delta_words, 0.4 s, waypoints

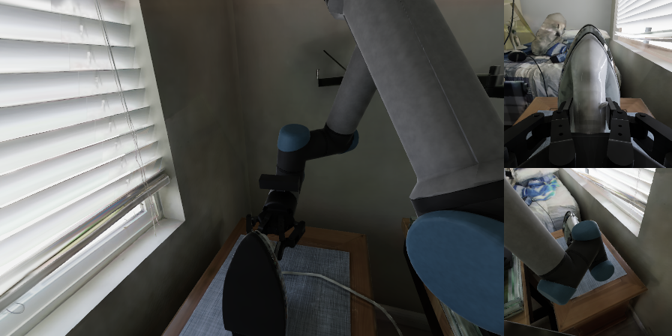R 3 335 388, -32 17 -93, -95 0 32, 36. Camera 500, -3 37 93, 100 8 0

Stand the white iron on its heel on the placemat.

R right 1 down 1 away 1 tipaway 0 close 36
